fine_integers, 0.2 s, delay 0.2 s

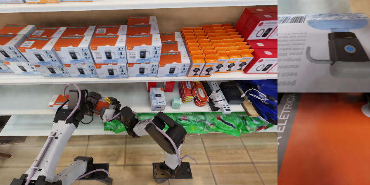R 303 153 108, 54 84 6, 60 -43 67, 73. L 312 198 131, 73 -9 -67, 58 -44 69, 69. Camera -111 -55 748, 62 0 -78, -1 -100 -1
30278,15268,10844,-13192,-15560,-21399,7331,31214,19812,13100,21403,12788,8650,6949

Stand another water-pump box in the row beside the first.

30168,15318,10806,-13113,-15536,-21422,4954,31278,19739,13030,21421,12782,8656,9390
